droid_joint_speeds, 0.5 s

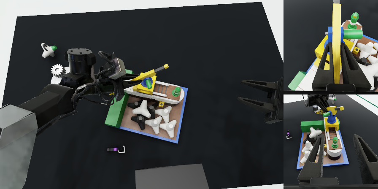R joints -15 75 -35 -70 77 4, 350 -224 270, 43 90 -10, 90 -43 3, 39. L joints -25 106 -86 -2 -44 41, 444 39 168, 20 -91 -35, -98 -21 -3, 10. Camera 230 41 677, 30 -2 -95, -7 -100 0

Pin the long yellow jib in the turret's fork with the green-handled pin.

[0.00, 0.00, 0.00, 0.00, 0.00, 0.00, 0.58, -0.01, 0.00, 0.00, -0.01, 0.00, 0.00, 0.66]
